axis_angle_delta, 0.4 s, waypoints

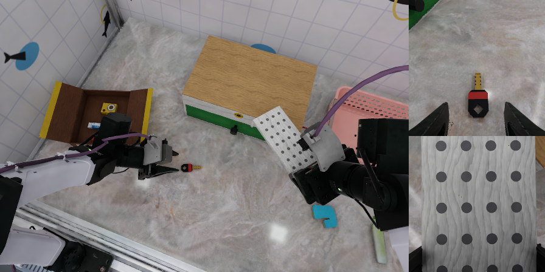R 358 -150 216, 29 35 -89, 77 -63 1, 74. L 309 154 64, 34 -79 -52, -92 -39 -1, 42. Camera 144 0 753, 36 14 -92, 35 -94 0

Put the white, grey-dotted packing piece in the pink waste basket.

right position: 11.3 -13.2 -0.5; rotation: -0.07 0.06 -1.00 31.8; gripper: 6.3
left position: -0.2 0.2 -0.2; rotation: -0.64 0.43 0.64 1.2; gripper: 4.2
